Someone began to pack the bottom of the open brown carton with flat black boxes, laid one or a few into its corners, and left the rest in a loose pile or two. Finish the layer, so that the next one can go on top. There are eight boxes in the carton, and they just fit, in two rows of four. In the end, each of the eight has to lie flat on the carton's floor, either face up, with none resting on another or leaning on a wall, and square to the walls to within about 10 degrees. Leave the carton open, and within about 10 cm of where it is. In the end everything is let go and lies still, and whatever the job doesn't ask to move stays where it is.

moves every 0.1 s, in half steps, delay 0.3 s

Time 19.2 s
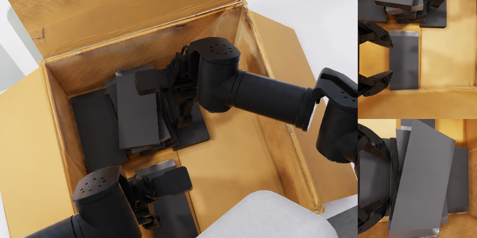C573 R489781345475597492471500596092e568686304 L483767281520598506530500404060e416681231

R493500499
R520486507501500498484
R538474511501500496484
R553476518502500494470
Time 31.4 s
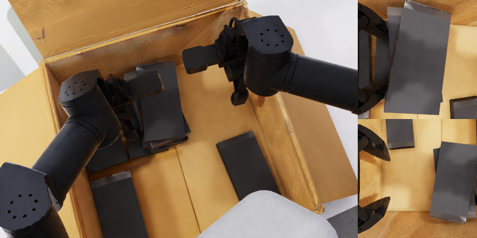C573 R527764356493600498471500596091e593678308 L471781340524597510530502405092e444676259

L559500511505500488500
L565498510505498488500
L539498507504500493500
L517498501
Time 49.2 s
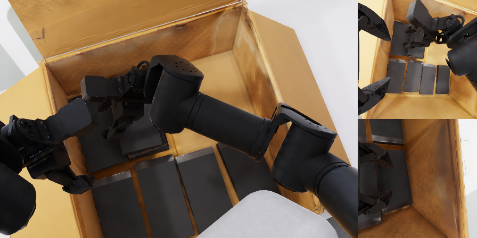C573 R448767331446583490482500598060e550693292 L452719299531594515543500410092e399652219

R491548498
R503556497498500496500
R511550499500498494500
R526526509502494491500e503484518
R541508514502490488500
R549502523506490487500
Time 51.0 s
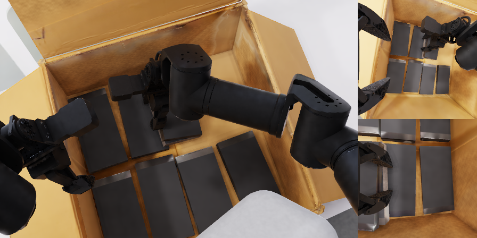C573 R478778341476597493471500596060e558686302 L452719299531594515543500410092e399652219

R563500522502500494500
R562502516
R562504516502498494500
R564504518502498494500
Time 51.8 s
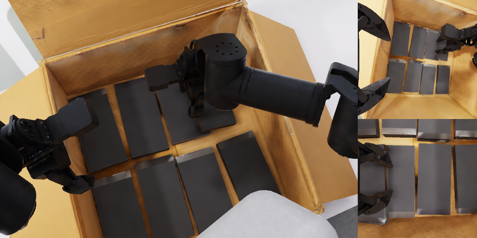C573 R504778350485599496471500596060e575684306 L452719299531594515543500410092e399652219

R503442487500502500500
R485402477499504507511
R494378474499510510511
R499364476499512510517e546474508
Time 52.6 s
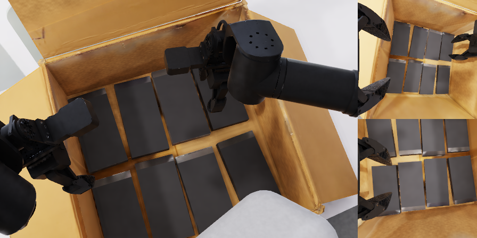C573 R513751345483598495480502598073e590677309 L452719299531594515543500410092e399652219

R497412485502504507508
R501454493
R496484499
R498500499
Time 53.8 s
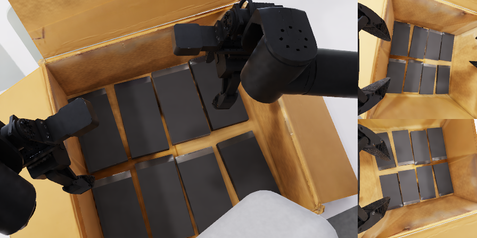C573 R513723340476597497487500599092e595667312 L452719299531594515543500410092e399652219

hold
hold
hold
hold
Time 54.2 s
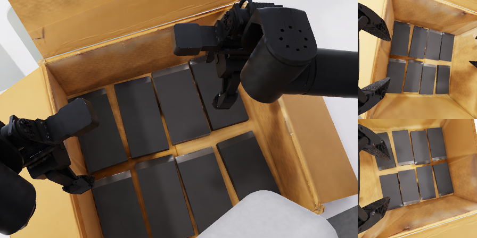C573 R513723340476597497487500599092e595667312 L452719299531594515543500410092e399652219

done
